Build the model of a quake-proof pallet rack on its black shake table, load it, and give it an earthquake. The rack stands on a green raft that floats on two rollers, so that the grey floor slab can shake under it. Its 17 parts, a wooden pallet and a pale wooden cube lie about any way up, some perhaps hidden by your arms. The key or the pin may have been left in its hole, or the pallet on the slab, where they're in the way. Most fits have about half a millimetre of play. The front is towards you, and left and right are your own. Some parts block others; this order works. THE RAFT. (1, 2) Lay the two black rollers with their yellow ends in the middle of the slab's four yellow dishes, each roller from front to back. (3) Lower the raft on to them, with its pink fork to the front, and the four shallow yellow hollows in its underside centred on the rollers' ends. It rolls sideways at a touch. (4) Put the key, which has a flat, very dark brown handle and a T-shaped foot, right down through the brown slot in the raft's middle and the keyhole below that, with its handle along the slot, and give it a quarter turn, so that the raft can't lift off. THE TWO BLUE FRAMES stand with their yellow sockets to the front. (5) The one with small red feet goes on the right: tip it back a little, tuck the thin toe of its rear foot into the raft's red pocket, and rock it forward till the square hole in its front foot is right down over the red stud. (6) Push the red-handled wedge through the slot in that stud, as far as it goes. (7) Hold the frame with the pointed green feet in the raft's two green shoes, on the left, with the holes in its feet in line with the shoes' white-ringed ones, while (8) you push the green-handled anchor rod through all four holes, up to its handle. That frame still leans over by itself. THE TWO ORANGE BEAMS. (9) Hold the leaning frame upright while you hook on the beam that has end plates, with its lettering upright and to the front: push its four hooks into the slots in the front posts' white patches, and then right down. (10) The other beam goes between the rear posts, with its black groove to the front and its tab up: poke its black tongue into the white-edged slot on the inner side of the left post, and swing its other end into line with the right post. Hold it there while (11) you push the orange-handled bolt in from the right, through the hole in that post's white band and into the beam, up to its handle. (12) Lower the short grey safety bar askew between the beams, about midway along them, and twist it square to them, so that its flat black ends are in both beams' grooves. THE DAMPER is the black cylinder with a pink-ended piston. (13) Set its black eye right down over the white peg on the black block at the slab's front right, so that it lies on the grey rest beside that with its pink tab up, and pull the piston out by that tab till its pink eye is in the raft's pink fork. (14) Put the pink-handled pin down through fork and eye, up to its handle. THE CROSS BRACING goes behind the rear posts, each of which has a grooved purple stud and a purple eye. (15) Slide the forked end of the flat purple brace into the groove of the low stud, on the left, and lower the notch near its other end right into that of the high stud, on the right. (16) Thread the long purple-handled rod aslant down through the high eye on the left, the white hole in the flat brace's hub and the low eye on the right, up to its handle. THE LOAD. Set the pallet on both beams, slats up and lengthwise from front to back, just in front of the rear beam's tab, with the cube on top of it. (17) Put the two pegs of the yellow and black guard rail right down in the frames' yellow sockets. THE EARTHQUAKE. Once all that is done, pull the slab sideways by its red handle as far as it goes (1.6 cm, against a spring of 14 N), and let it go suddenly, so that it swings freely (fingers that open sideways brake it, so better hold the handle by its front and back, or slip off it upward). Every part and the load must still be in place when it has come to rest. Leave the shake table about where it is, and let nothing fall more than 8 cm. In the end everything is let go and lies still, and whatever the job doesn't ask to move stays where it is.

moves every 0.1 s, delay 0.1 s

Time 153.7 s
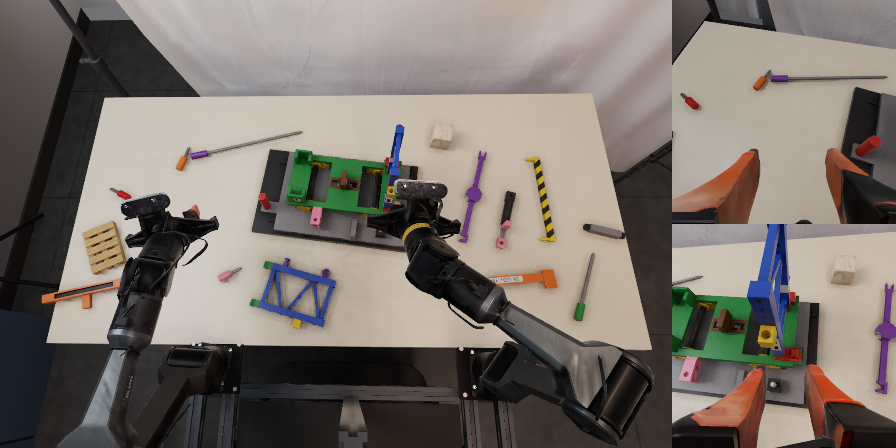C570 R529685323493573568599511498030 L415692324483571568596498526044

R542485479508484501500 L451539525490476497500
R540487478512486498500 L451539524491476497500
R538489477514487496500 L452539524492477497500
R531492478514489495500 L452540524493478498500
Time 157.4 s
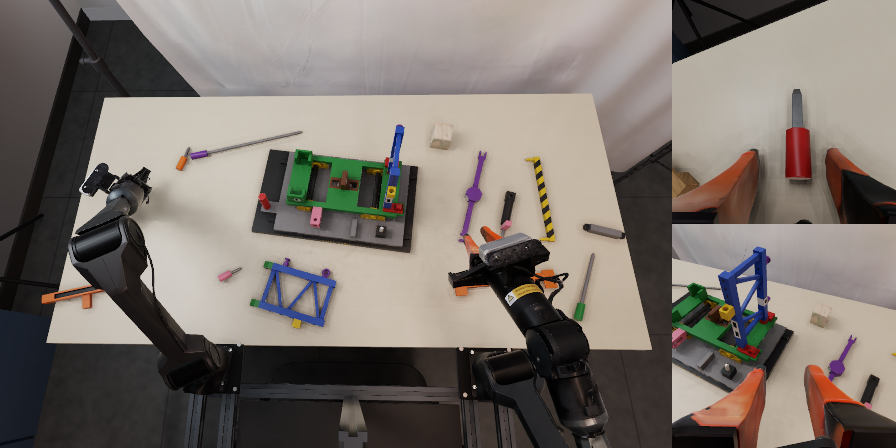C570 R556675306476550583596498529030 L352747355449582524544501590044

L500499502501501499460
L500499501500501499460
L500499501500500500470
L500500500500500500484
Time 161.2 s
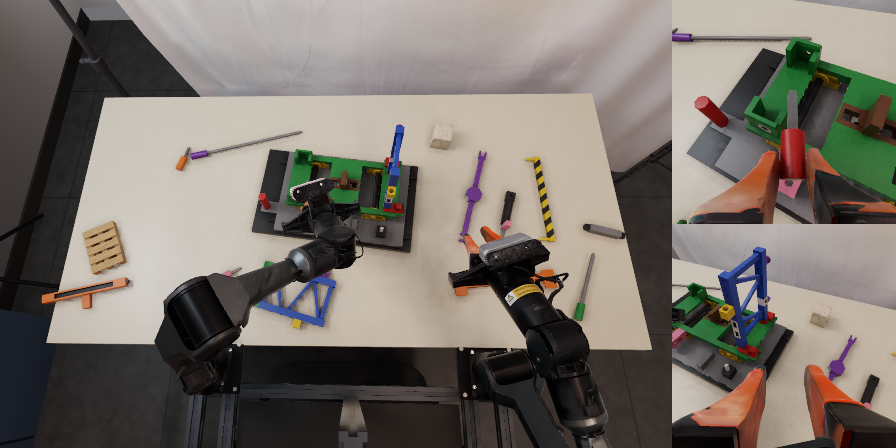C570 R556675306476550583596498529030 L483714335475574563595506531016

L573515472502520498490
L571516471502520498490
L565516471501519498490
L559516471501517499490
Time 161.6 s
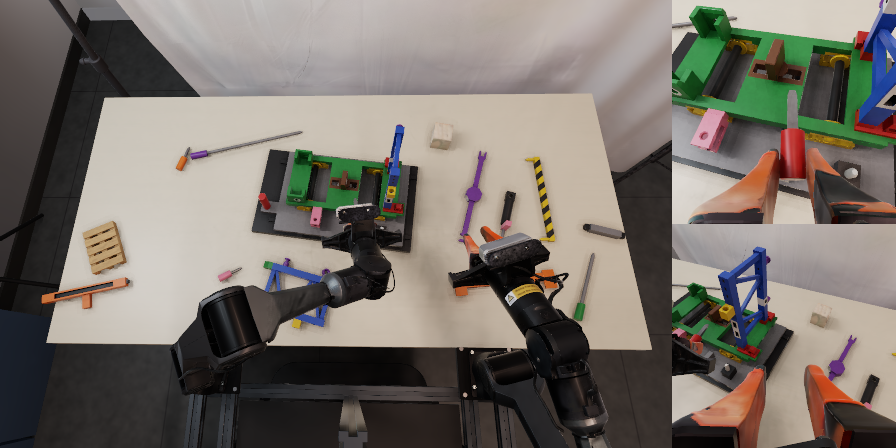C570 R556675306476550583596498529030 L505719327490574567599503511016

L549514476501515499490
L541513479502513500490
L527513494501509500490
L517513506501505500490
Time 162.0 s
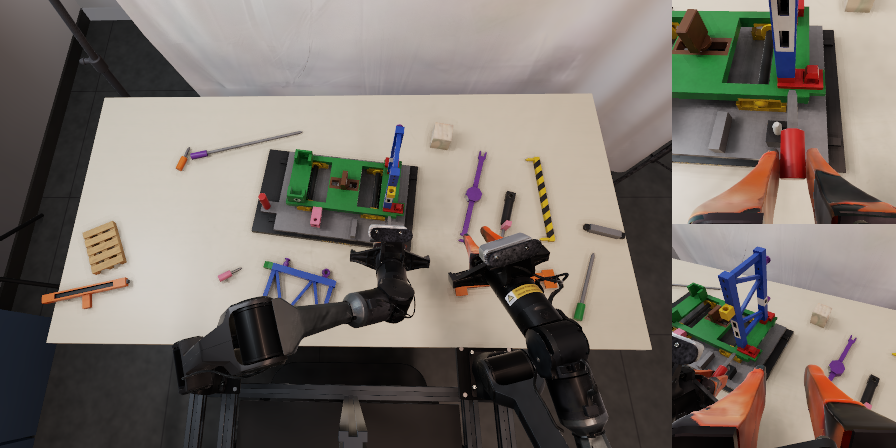C570 R556675306476550583596498529030 L523725317504573568600502492016

L509512513
L504511517
L501506513
L500502508
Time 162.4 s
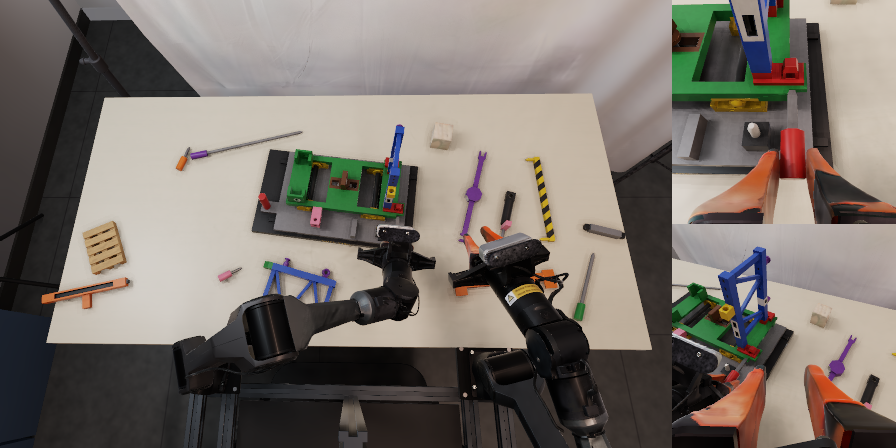C570 R556675306476550583596498529030 L527729320506573568599501489016

L501500503
L501499502
L500499503
L500500502
L500500502
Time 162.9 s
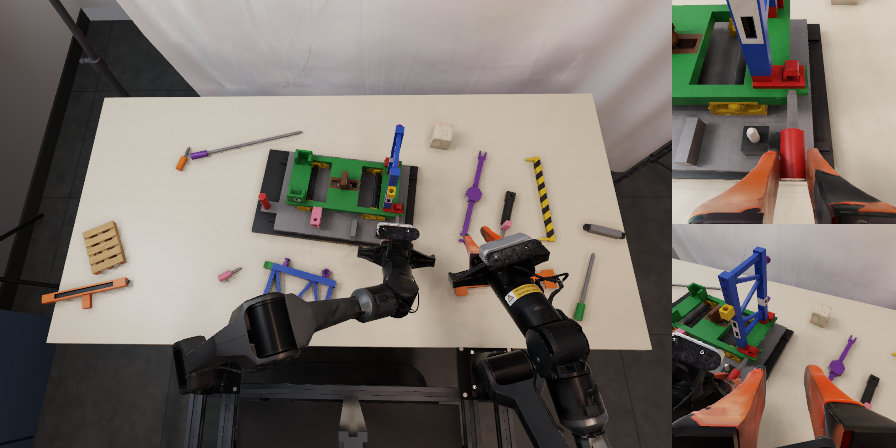C570 R556675306476550583596498529030 L527729321507573568599501489016

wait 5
L500501500
L500502501498500500490
L500502502
L500502503497500500490
L500501503
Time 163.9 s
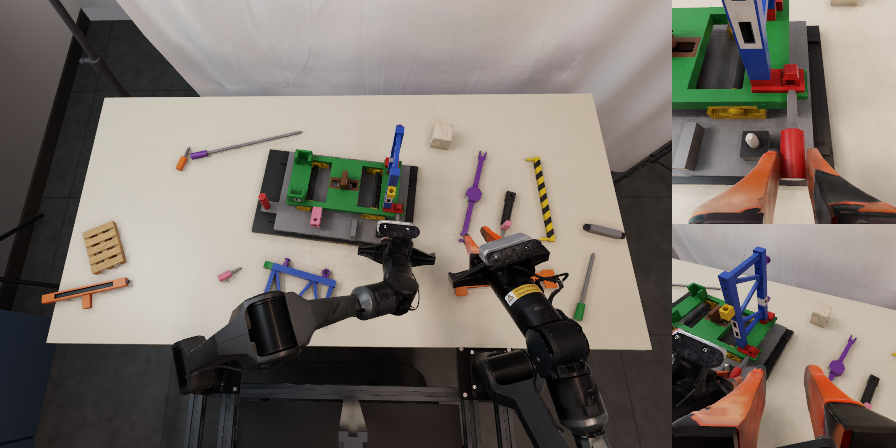C570 R556675306476550583596498529030 L527729322507573568599501489016

L500500503
hold
hold
L500502499
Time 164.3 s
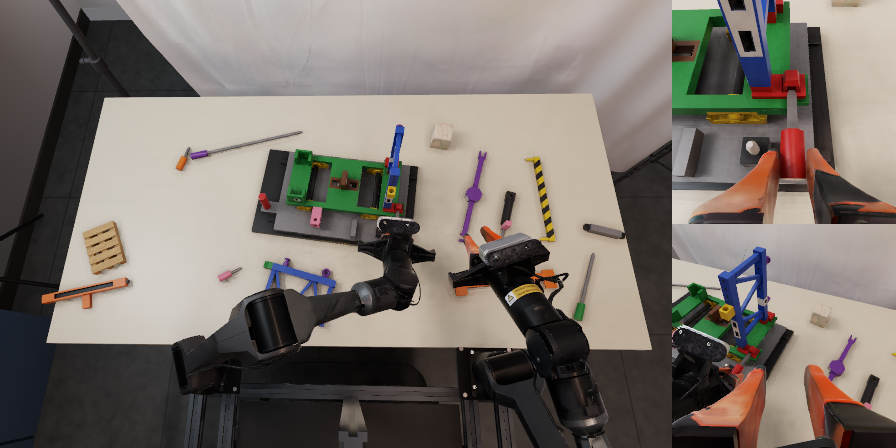C570 R556675306476550583596498529030 L527729323507574567599501489016

L500502498
hold
hold
hold
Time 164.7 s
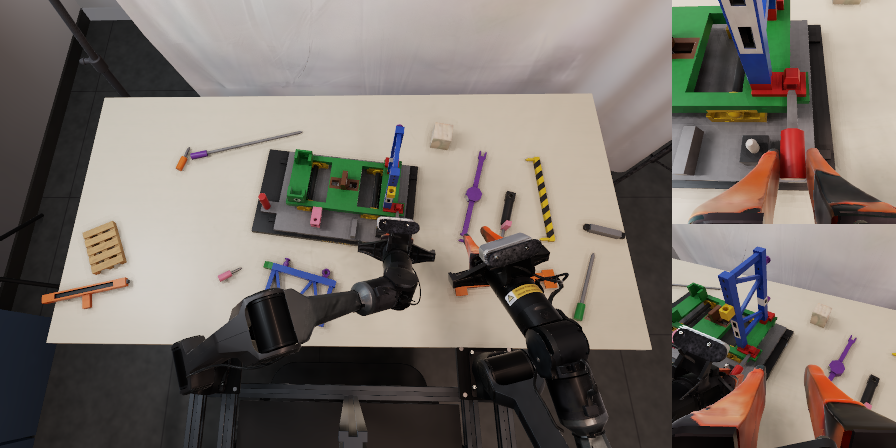C570 R556675306476550583596498529030 L527730323506575566599501489016

hold
L501500503
L501501506
L501500506
L500500507
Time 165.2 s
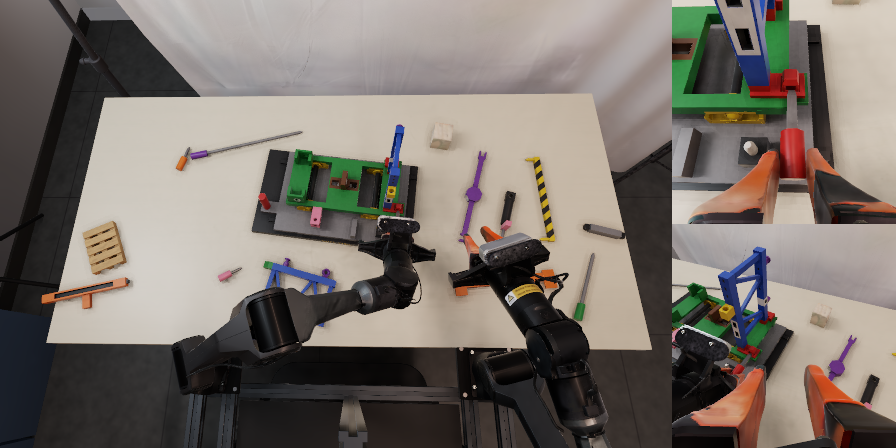C570 R556675306476550583596498529030 L527730324507575566599501489016

L500500508
L501500506
L501501506
L501500507
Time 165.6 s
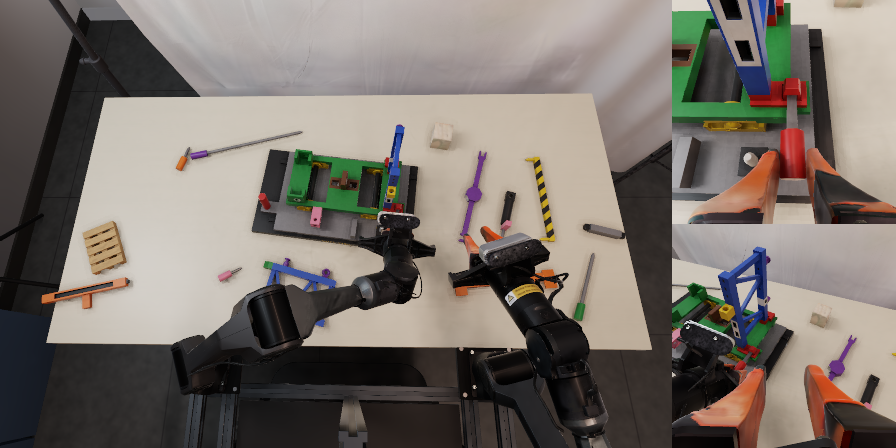C570 R556675306476550583596498529030 L527730326506575566599501489016

L501500506
L501500507
L501500507
L501500506
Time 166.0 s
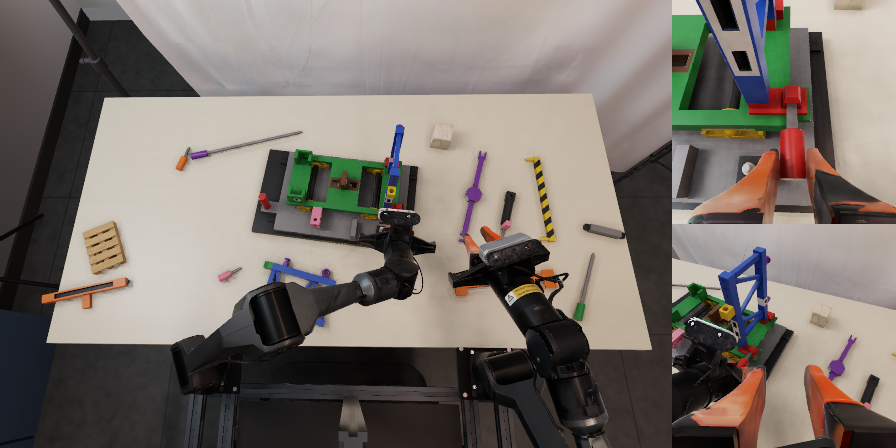C570 R556675306476550583596498529030 L528730328506575566599501489016

L501500507
L501500508
L501500506
L501500507
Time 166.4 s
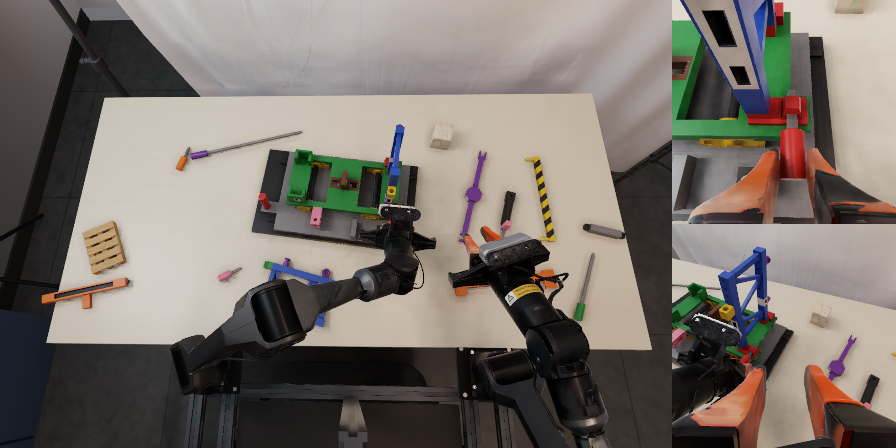C570 R556675306476550583596498529030 L528730330506575566599501489016

L501500508
L500500508
L499501511
L498500514
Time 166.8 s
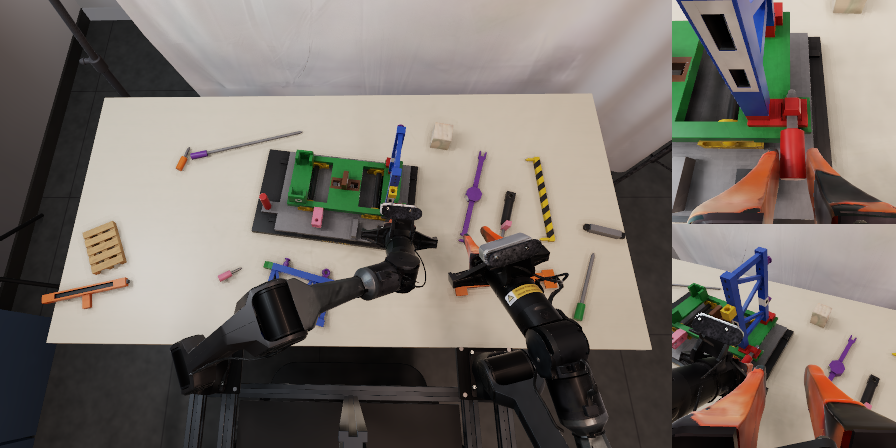C570 R556675306476550583596498529030 L529730330506575565599501489016

L498500514
L498500517
L498500520
L497500520
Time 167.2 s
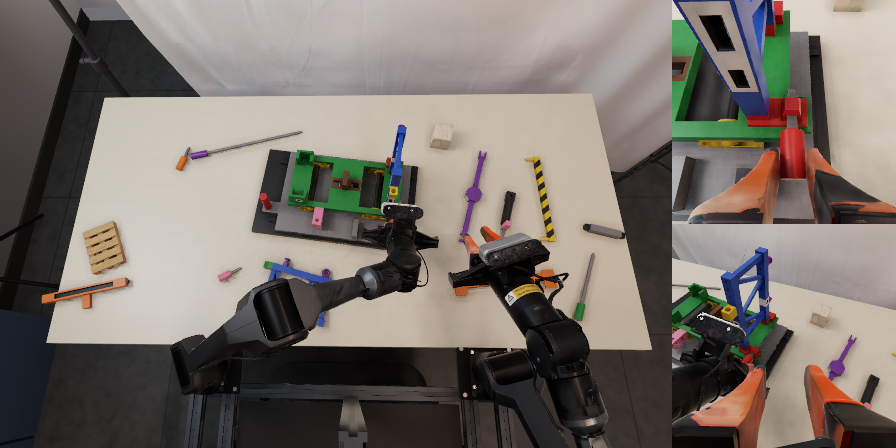C570 R556675306476550583596498529030 L529730330506576565599502489016

L500500500500500500490
hold
hold
hold
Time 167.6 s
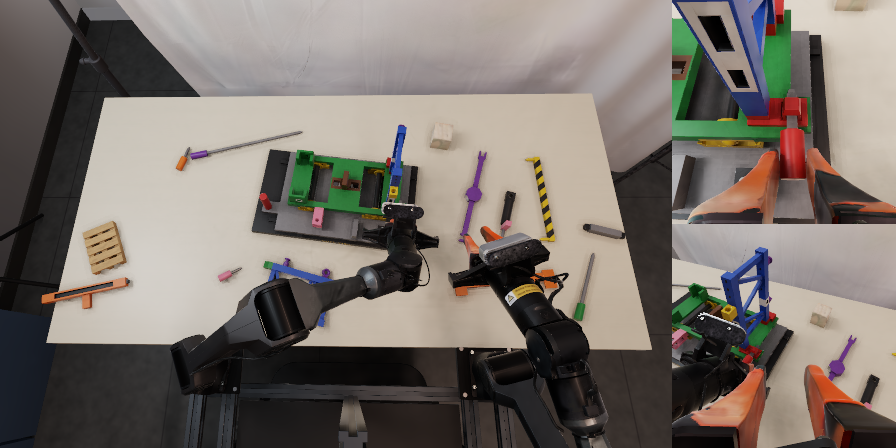C570 R556675306476550583596498529030 L529730330505576564599502490016

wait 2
L501500505
L502500508
L502500510502502500490
L503500511
L502500514
L503500517502502500490
L502500517502502500490
L502500519502502500490
L501500522503502500490
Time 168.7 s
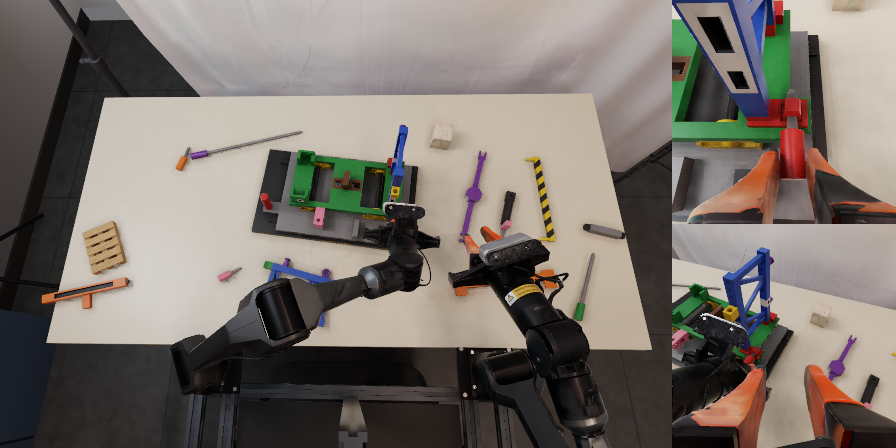C570 R556675306476550583596498529030 L530730330506576564599502489016

L501500522503502499490
L499499523
L498499523502500499490
L498499522
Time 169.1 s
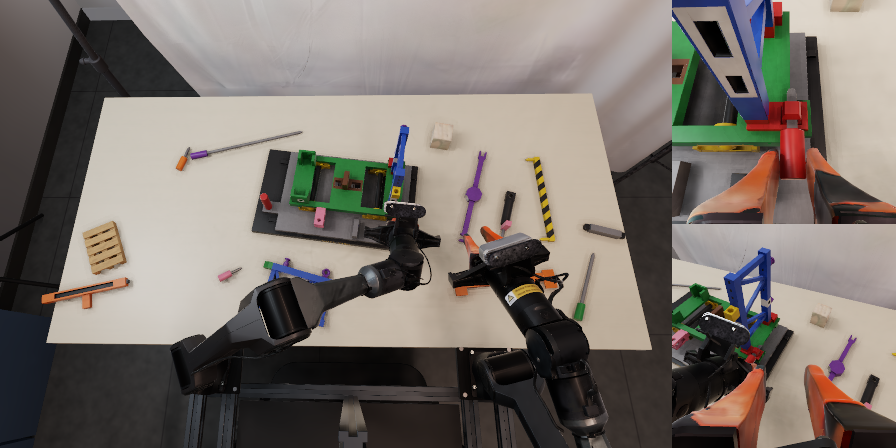C570 R556675306476550583596498529030 L530730331506576565599502489016

L498499522
L497499521
L497499521
L497499521
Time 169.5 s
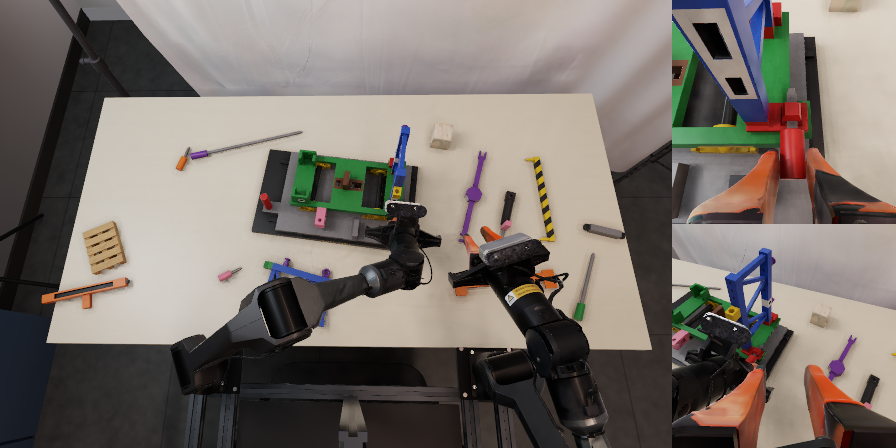C570 R556675306476550583596498529030 L531730331506576565599502488016

L497499521
L496499521
L496499521
L496499511501499499490
L495499501499498500490
L498499501500499500490
L501500501500501500490
L502500501500501500514
L502500501500501500514
L502500501500501500511
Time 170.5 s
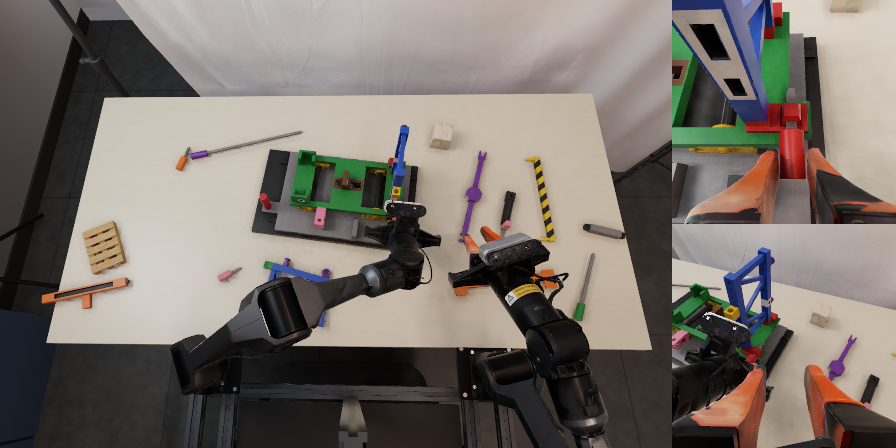C570 R556675306476550583596498529030 L531730332506576565599502488023

hold
L501499499
hold
hold
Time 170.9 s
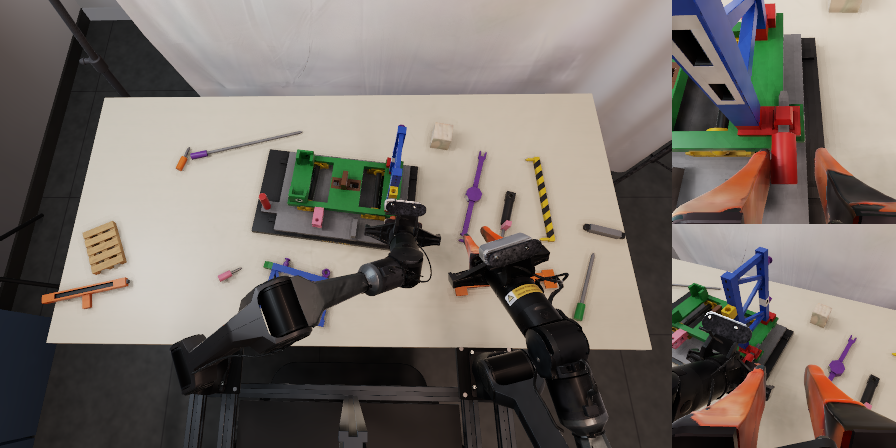C570 R556675306476550583596498529030 L531730332506576564599502488029

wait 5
L500494494
L499488488
L498479480500501500500
L497472473
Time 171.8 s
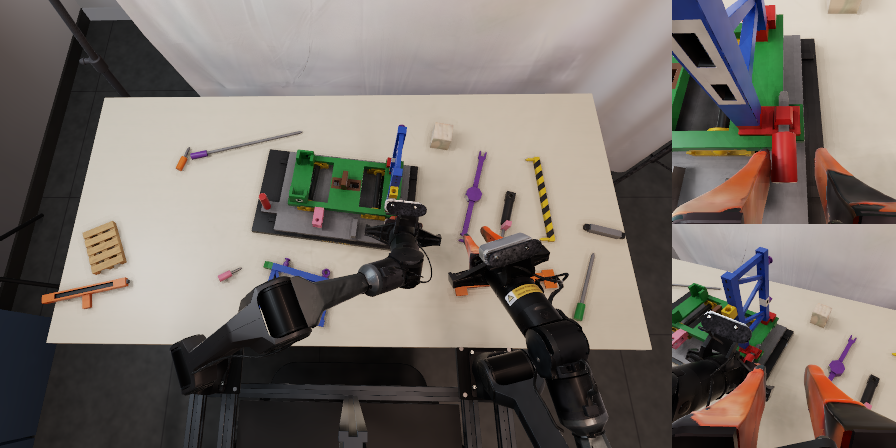C570 R556675306476550583596498529030 L531729331507576565599502488029

L486471477498501501500
L474475485496500502500
L457475493493501503500
L446473498491501502500
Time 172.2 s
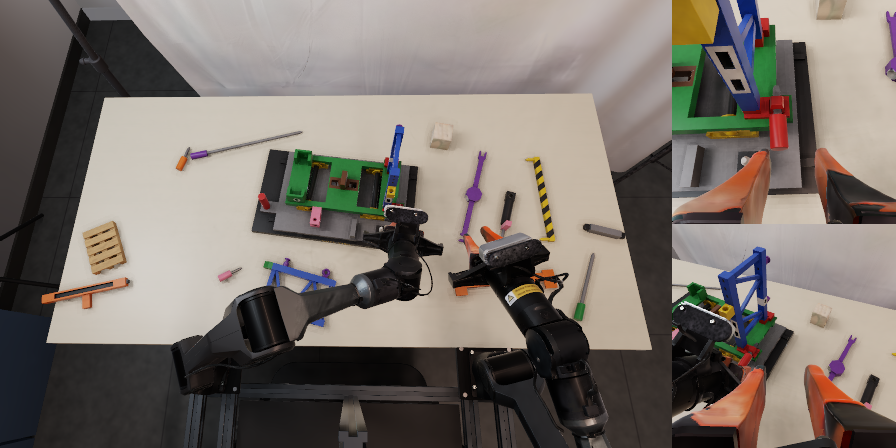C570 R556675306476550583596498529030 L530720324509576564599501484029

R493504501498497498500 L438469499491503501500
R486509503495494497500 L436467497492504499500
R473516505492488497500 L436467494494506498500
R462519505490484497500 L436468492496507497500
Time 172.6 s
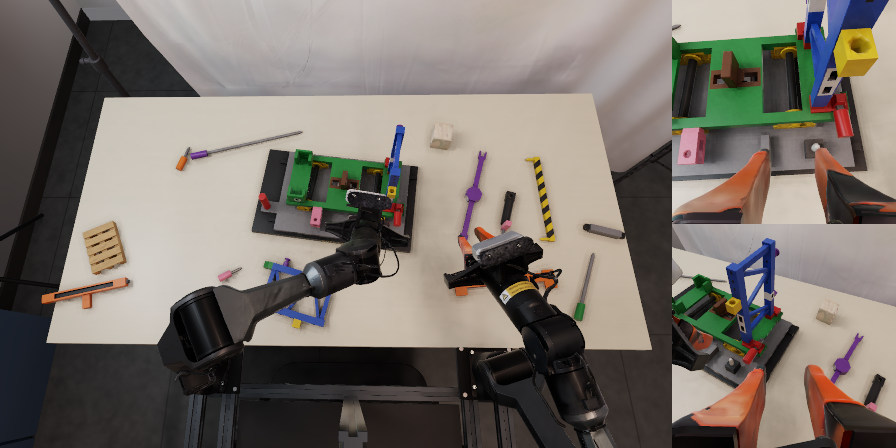C570 R553678306473554579594497534030 L508708324509582556598502481029

R451524503489479496500 L437468490498507496500
R445528502488477496500 L437469488500507495500
R443531500488477495500 L438469486504507494500
R441532499488477495500 L439470484506507494500
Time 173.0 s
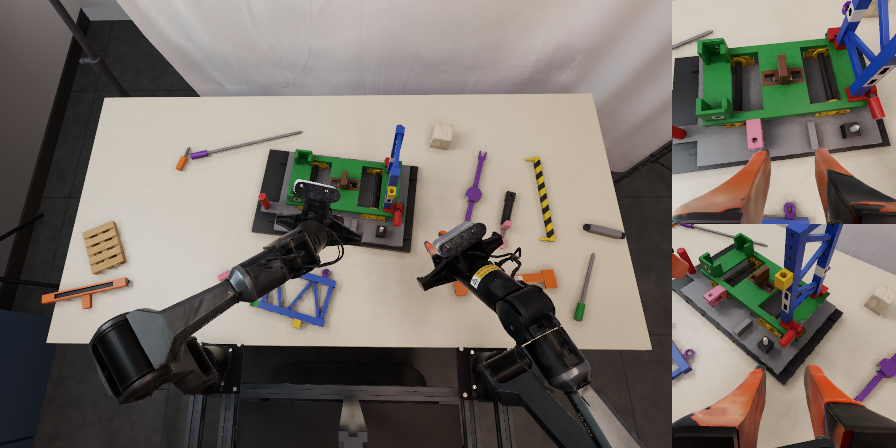C570 R538689307461568562584499555030 L487696321517583554596497474029

R441532498489477495500 L441472482510506495500
R441532497491478496500 L442473481512505495500
R440533496492479496500 L443474481515503495500
R440532496494480497500 L444475481517502496500
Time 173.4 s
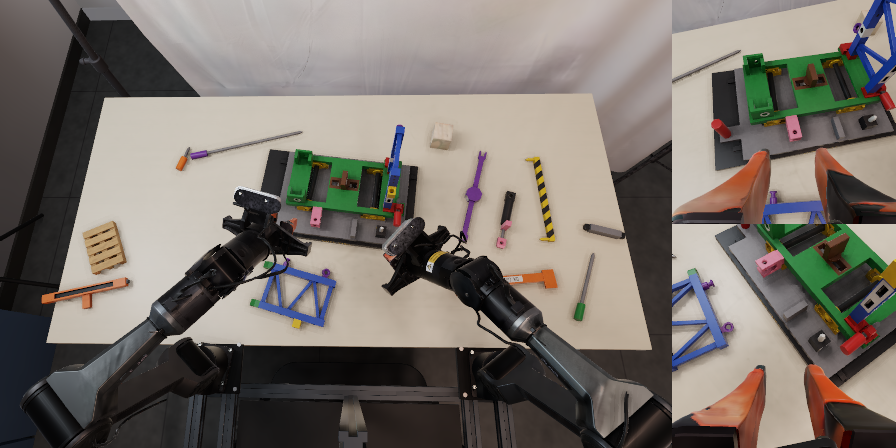C570 R519702306453580539567503574030 L466686316525575562594495467029

R440534497496481497500 L450478481518499497500
R440535496497482497500 L456481482518498498500
R440536496499483498500 L465486484515496498500
R441536495500484498500 L471489486513496499500
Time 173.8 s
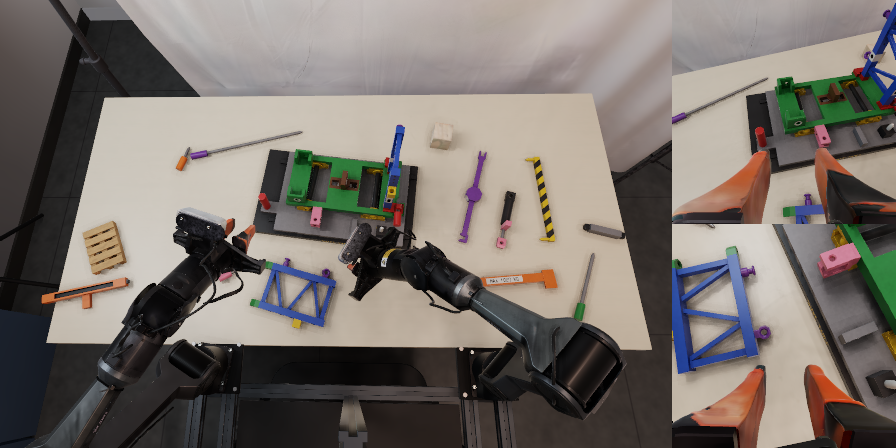C570 R501716304452585522549505587030 L449678311526560576595499468029

R446533495501486499500 L480495488509497499500
R451530496502487500500 L486498490506497499500
R459524497503490501500 L493502494
R465520499503492501500 L498503497
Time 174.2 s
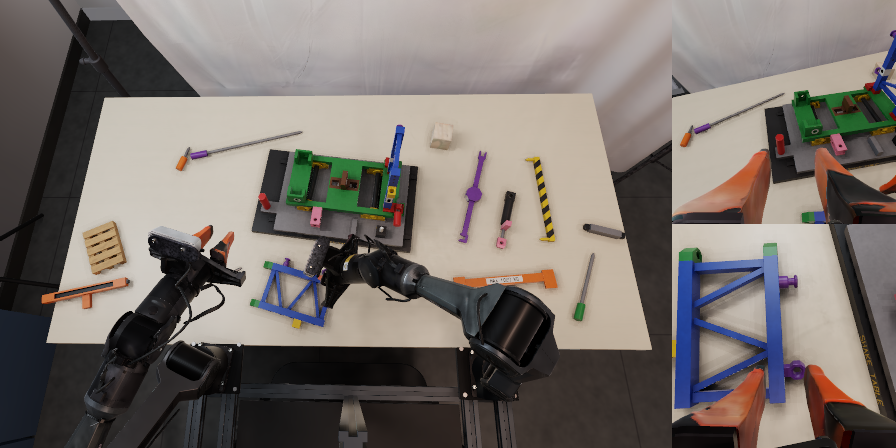C570 R484730301452586514533504594030 L442674307524551583596502471029

R476512501502495501500 L500503499
R484507503502498502500 L500503499
R491501503 L500503499
R494497502 L500503499
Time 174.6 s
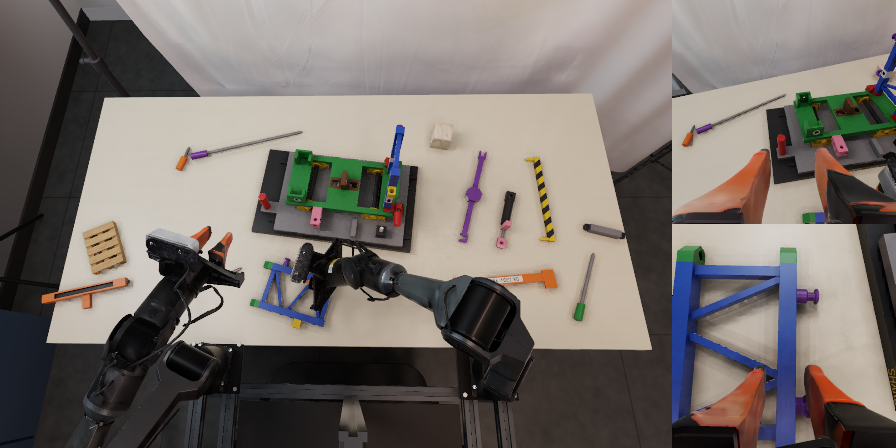C570 R478736301451586512528502596030 L442674307523550583596502472029

R495495502 L500503499
R496495501
R496495501
R496495501
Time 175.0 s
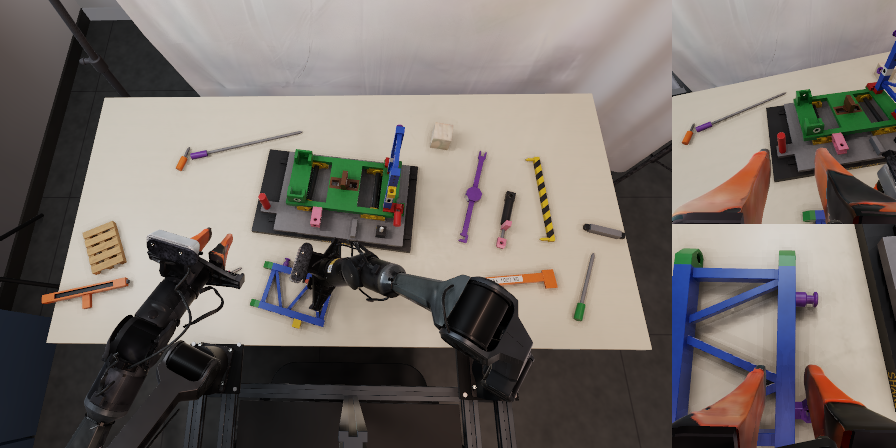C570 R477736301451586513528502596030 L441675306523551583596502472029

R497496501
R498497501
R498497500
R499498500
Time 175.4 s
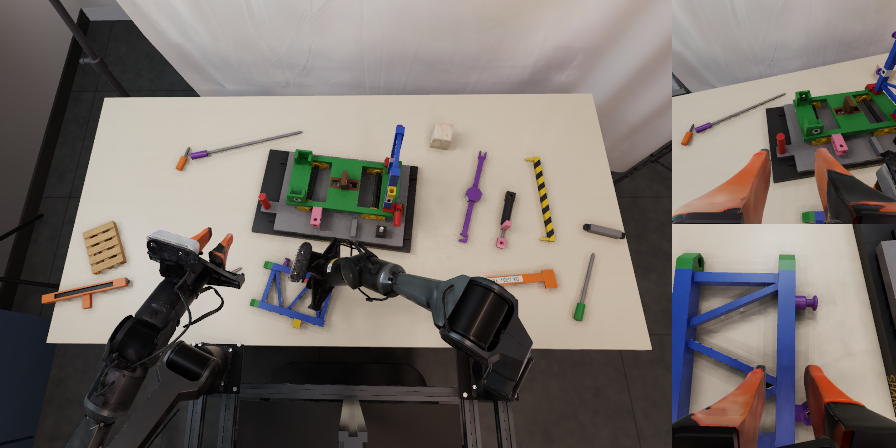C570 R476735301450586513528502596030 L442675306523550583596502472029

hold
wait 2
R496505501
R492511502
R488518504
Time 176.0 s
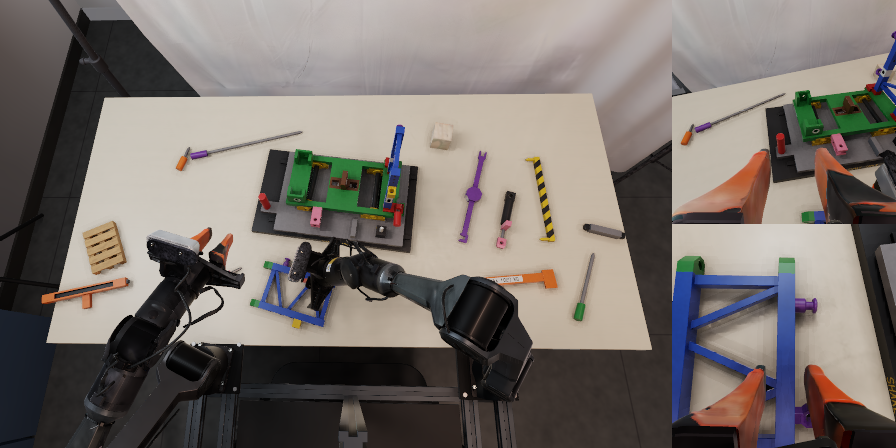C570 R476735302449585513528502596030 L442675306523550583596502472029

R488523504
R489522503
R491519503
R495512502
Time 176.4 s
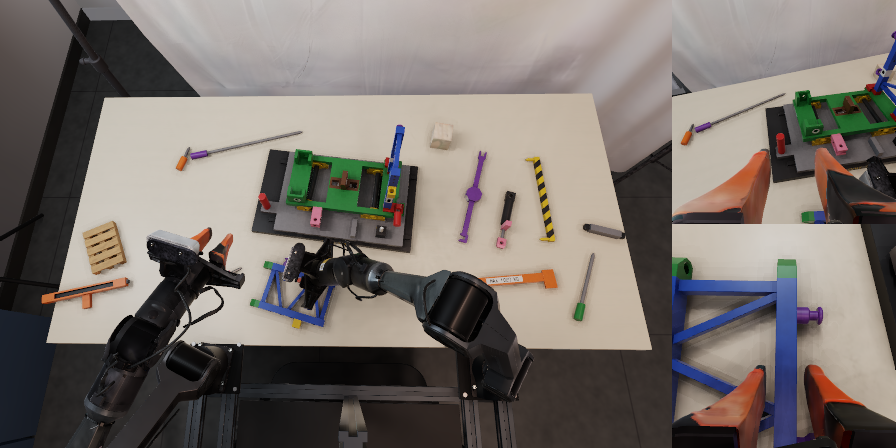C570 R472741303449585513528502596030 L442675306523550583596502472029

R498507501
R500504501
R501504501
R501504500500499499470
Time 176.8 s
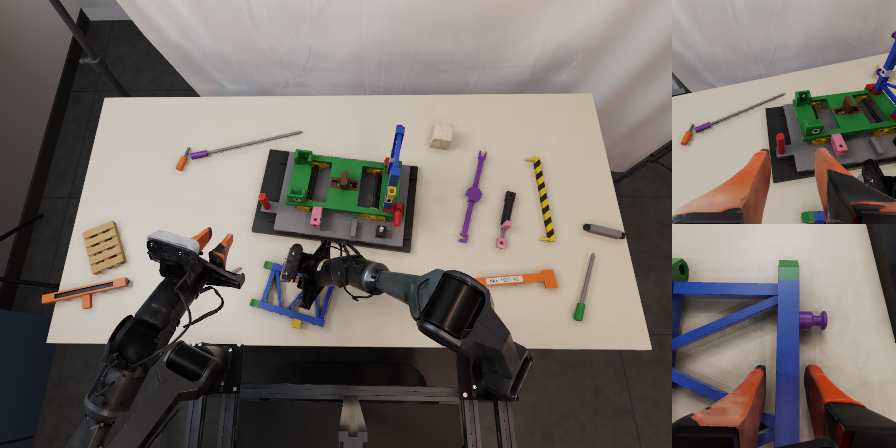C570 R470742303449585513528502596030 L442675306523550583596502472029

R501504500500499499470
R501503500500500499485
R501503500500500499486
R501503500500500499486
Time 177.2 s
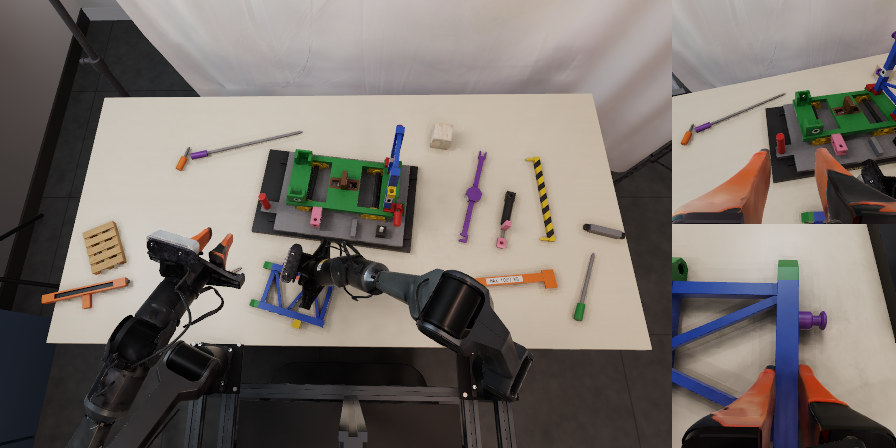C570 R470743303449585513528502596016 L442675306523550583596502472029

R501503500500500499486
R502503500
R502503500
R502502500
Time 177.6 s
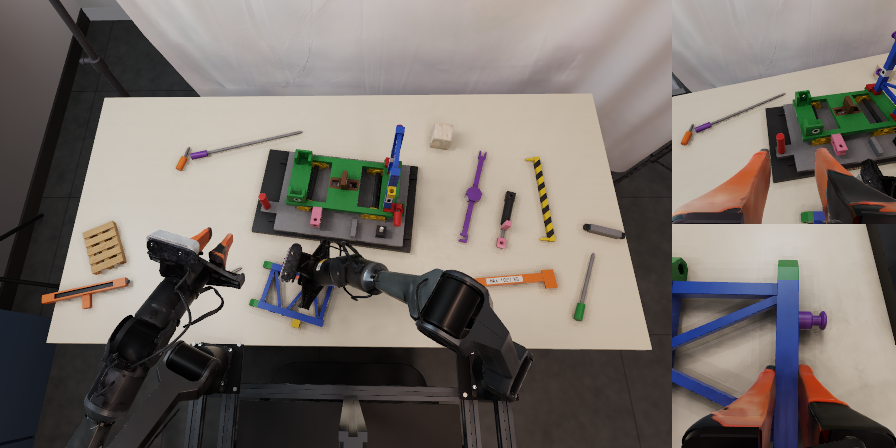C570 R470743303449585513528502596016 L442675306523550583596502472029

R502502500
R502502500
R502502500
R502502500
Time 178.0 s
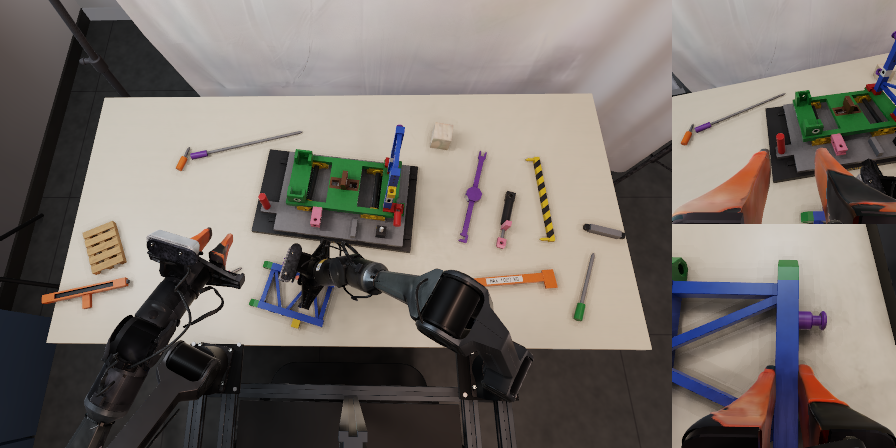C570 R470743303449585514528502596016 L442675306523550583596502472029

R502502500
R502502500
R501502500
R501502500
R501502500
R501502500
R501502500
R501502499
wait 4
R501493499500499500490
R500485499500499501490
R501476500
R502468501
R500458507497503503490
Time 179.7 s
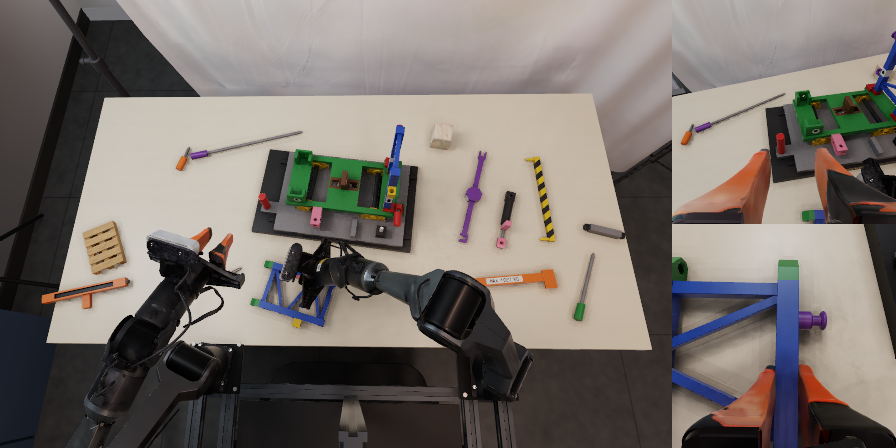C570 R471742303451586514528501596016 L442675306523550583596502472029

R496449514495508506490
R490442529489517512490
R488438540484523516490
R488436547480527519490 L502502500500503505517
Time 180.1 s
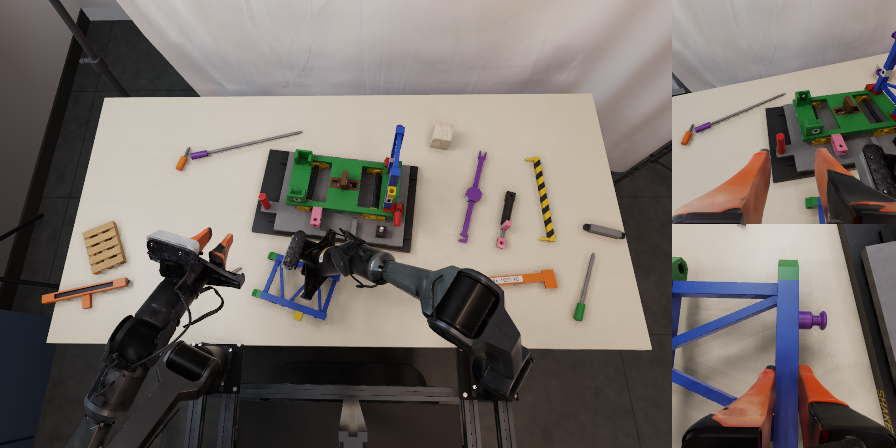C570 R474736306453587511532506594016 L442675306523550583596502472029

R488434549479528521490 L503505500500506510517
R488437548478528523490 L507507502501512520508
R489440547478528523490 L509508504502517530500
R489445542479526523490 L512509505504522538500
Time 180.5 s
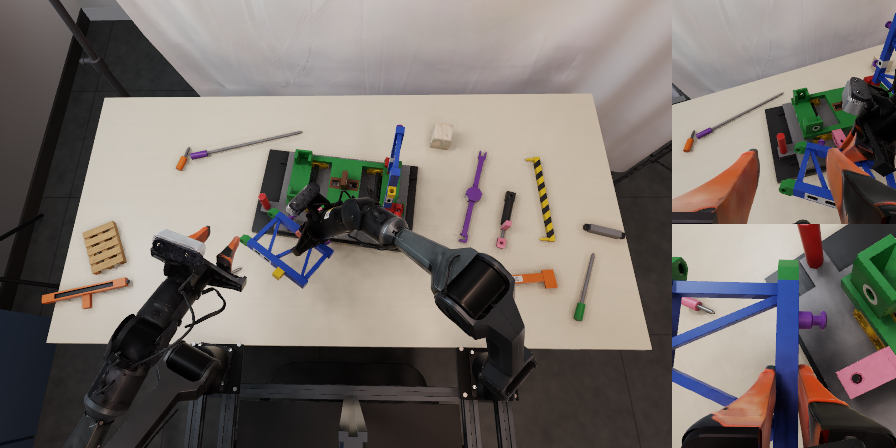C570 R472722326440580510558535573016 L443676306524552582593512465045

R489448538480524522490 L513508506506524542500
R490452531483521520490 L513508506508524544500
R492453536488521518490 L512508507509524544500
R494454538495519516490 L510510507509523544500
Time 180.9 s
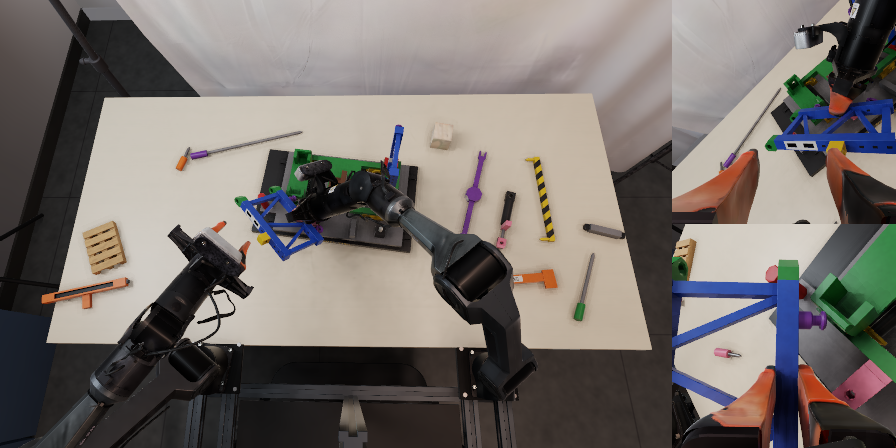C570 R470716332431572504565560547016 L447679308522556580566551445045

R496455540501517514490 L510511507509523545500
R499458539505514512490 L510513507509522546500
R501461536507512509490 L509514506510521546500
R499467520504507507490 L509512506512521545500
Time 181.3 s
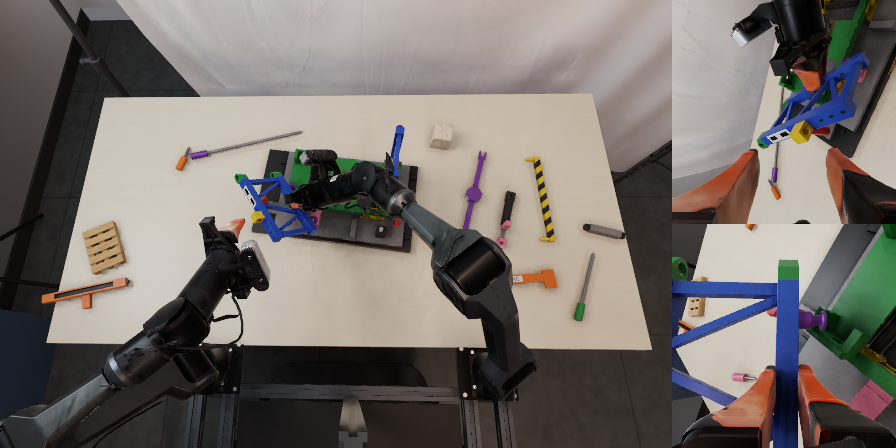C570 R470712340427567511566566535016 L451682310517557580519578441045

R493469505502502507490 L509511505513520545500
R492470501503500506490 L509508505513518540500
R492470500503500506490 L509506505513516536500
R493472500502500506490 L508504505512513530500
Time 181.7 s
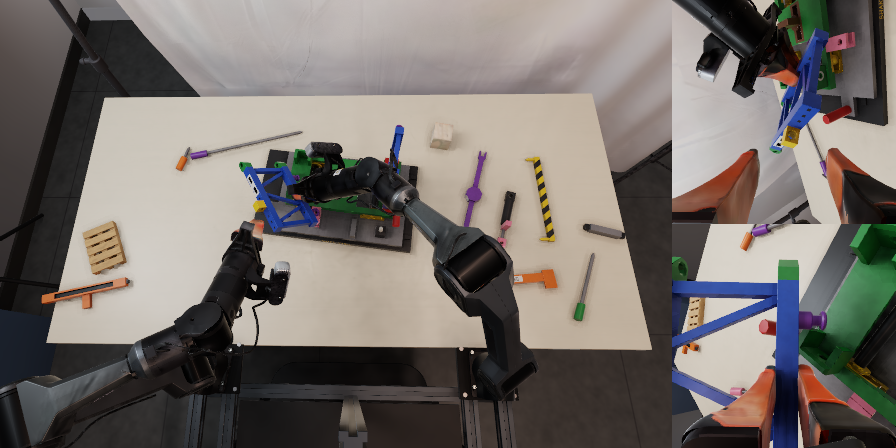C570 R470711343426566515566567533016 L455685311512552585469583453045

R494477499502500505490 L508503505511511526500
R496485498501500503490 L505503505508507519500
R498494497 L504503505505505512500
R499500497 L501502504503502507500
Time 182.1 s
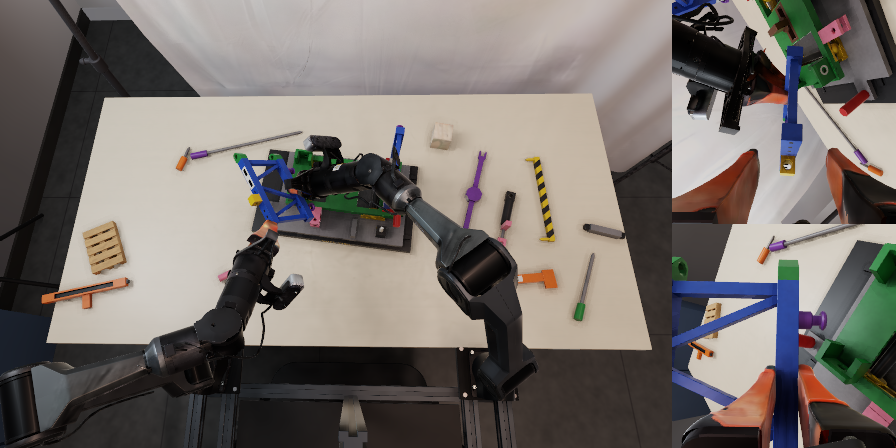C570 R469705344423562517563569534016 L459685312512546588446577467045

R500502498 L500502503502501505500
R501502499 L499501503501500504500
L499501502501500504500
L500501502501500504500
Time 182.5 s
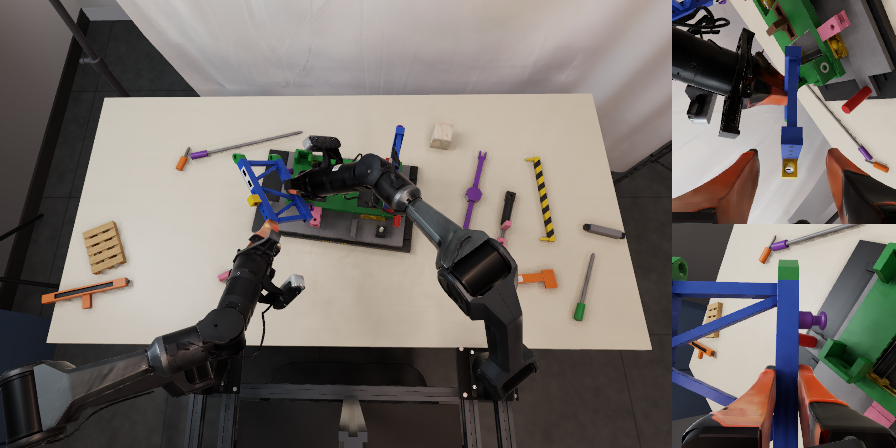C570 R468704344423562517563569535016 L459686313512545588443576469045

L500501502501500503500
hold
hold
hold
